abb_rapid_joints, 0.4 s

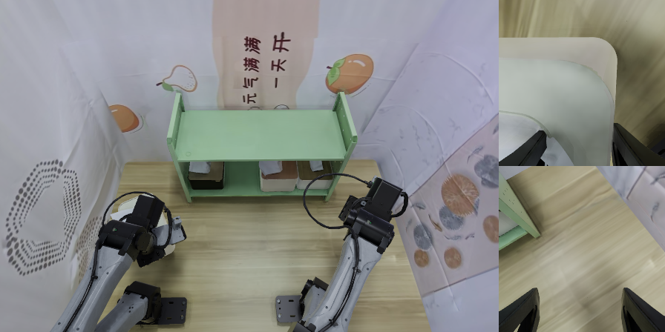R joints -34 51 58 -59 0 0, 199 -362 232, 50 -34 -79, -55 -83 1, 63. L joints -15 48 45 -73 -11 51, 151 223 142, 28 13 -95, -86 -42 -30, 44. Camera -135 -37 951, 57 -2 -82, -2 -100 1
T_ROB_R: MoveAbsJ [-33.5,51.2,57.5,-58.8,0.1,-0.2], vmax, fine, tool0;
T_ROB_R: g_MoveTo 63.1;
T_ROB_L: MoveAbsJ [-14.8,47.9,45.0,-73.3,-11.2,50.6], vmax, fine, tool0;
T_ROB_L: g_MoveTo 44.4;

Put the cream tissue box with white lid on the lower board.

T_ROB_R: g_MoveTo 63.8;
T_ROB_L: MoveAbsJ [-48.5,55.5,49.7,-72.6,-17.9,24.4], vmax, fine, tool0;
T_ROB_L: g_MoveTo 0.0;
